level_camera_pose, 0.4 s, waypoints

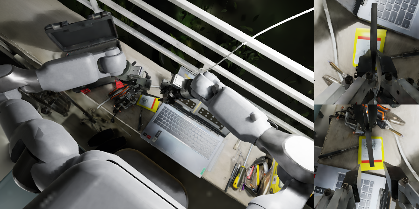R 17 957 311, -50 85 15, 28 0 96, 34. L -53 980 332, 37 92 -11, -28 0 -96, 8. Camera 1122, 0 96 27, 100 0 0
R504739328450585515528500596034 L487745333537592489472500404008

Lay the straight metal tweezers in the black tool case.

R520731311452583528549499587044 L468749351528596497488500401000
